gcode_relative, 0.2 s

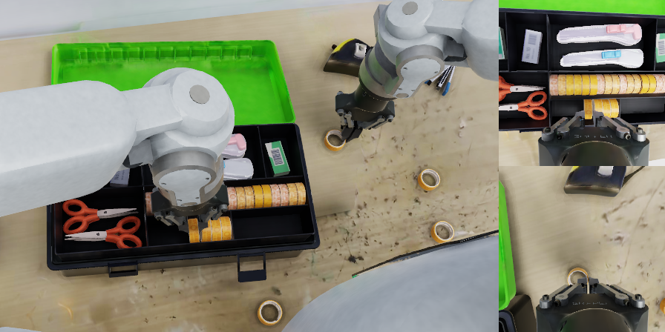R 418 -231 19, -1 1 -100, -31 -95 0, 4. L 292 65 107, -2 -12 -99, -13 -98 12, 14. Camera 26 194 932, 37 -25 -90, -26 -95 16

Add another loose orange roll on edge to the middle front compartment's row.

T1 G91 G1 X-0.8 Y0.4 Z28.9 A0.0 B0.0 C0.0 S0.0
T2 G91 G1 X0.3 Y0.1 Z2.2 A0.0 B0.0 C0.0 S27.4
